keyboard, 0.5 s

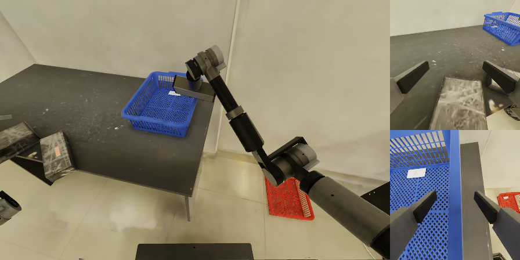R 8 456 595, 5 79 62, 97 12 -23, 57. L -682 402 439, 44 48 76, 86 1 -50, 82. Base. Camera 1262, 0 75 67, 100 0 0

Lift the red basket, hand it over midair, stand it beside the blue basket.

R> r31 L> x1
